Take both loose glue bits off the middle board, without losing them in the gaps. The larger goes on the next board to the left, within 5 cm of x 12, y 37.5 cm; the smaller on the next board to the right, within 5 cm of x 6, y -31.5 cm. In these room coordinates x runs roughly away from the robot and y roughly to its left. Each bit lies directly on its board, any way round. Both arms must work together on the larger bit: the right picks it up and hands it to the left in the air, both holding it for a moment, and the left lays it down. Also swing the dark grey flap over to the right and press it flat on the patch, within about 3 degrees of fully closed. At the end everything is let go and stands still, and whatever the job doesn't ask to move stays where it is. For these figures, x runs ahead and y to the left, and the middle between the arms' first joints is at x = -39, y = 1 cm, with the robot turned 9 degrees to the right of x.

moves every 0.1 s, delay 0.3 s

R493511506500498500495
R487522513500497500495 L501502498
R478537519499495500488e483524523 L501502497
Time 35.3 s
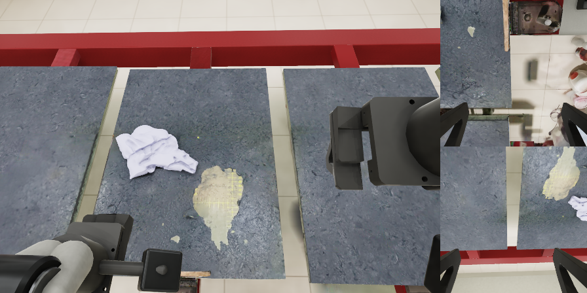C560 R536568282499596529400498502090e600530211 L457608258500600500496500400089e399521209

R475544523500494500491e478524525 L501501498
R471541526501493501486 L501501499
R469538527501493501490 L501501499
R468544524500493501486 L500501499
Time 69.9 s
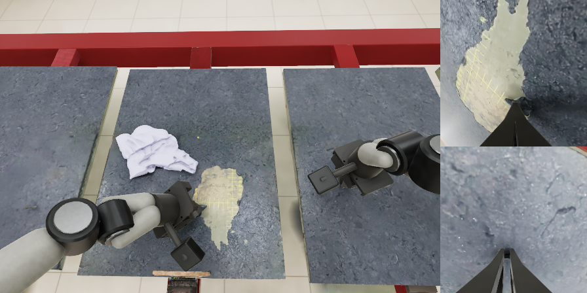C560 R562644306499600500465500594006e582554226 L483643294550582526427557462000e411561220

R500500500500500500518 L499501499
R500500500500500500518
R500500500500500500511 L499502499
L499502499
R500485500
R500470500 L499502499
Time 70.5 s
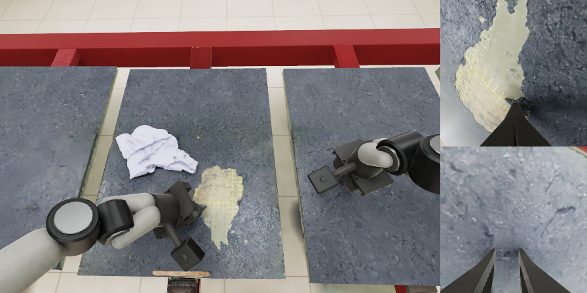C560 R562644306499600500465499594022e583554226 L483643293550582526427557462000e411561220

R500459501 L499496499
R504457501 L499490499
R504476498 L499480499500501500506
R503493497 L496474498500501500506
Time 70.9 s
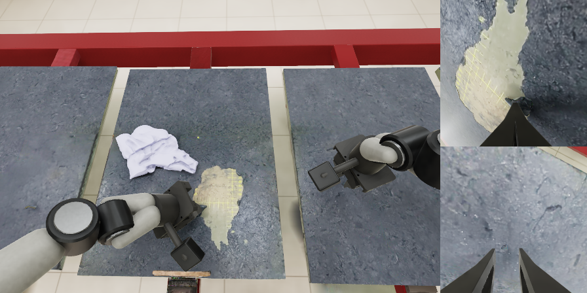C560 R561637307498600502464498593022e584552225 L483643294550582527427557462000e410561220

R500501495 L491471497501500500515
R499502495 L487473494500500500514
R499502495 L487480492499500501515
R499501496 L489482493500501501509
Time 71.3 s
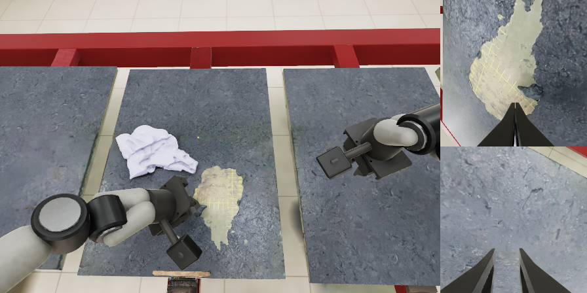C560 R562628308499600503464496593022e587546224 L482636294551581527428558462003e408557219

R500501497 L496489495500501500505
L499495497
L502498497
L502498498
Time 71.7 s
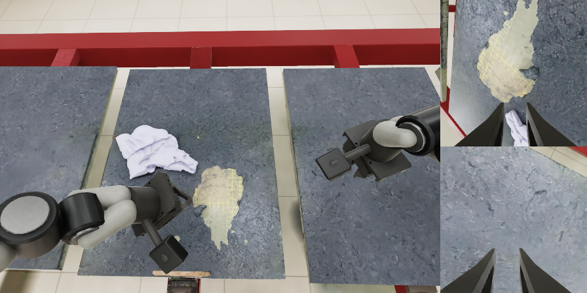C560 R562629307499600502464498593022e587546224 L477629292551582528427558462021e403550217

L502498498
L502498497
L502497498
L501498500
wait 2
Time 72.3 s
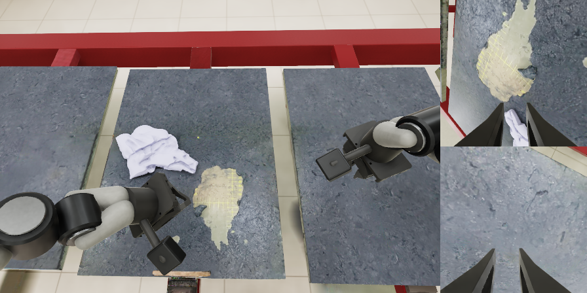C560 R562629307499600501465498593022e587546224 L477628291551582527427558462021e403550216

hold
hold
hold
hold
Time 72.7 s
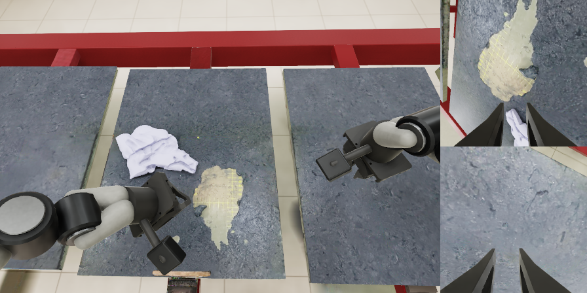C560 R562629307499600501465498593022e587546224 L477628291551582527427558462021e403549216

hold
hold
hold
hold
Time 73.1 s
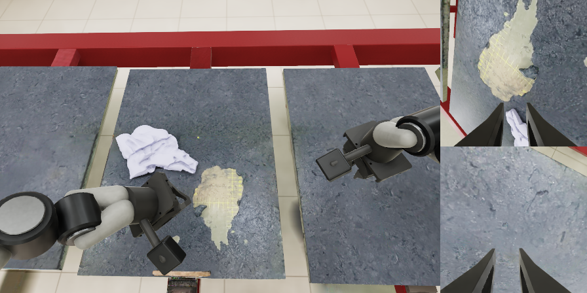C560 R562629307499600501465498593022e587546224 L477628291551582527427558462021e403549216

hold
hold
hold
hold
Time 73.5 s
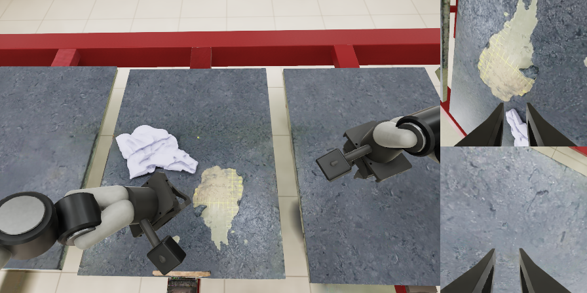C560 R562629307499600501465498593022e587546224 L477628291551582527427558462021e403549216

done
